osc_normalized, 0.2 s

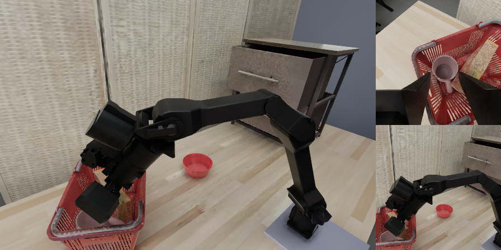R 280 455 189, 45 41 -79, 63 -78 -4, 45. Camera -85 542 536, 67 -59 -45, -64 -77 6

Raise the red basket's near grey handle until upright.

[-0.155, 0.128, -0.004, -0.012, -0.047, 0.359, -0.07]
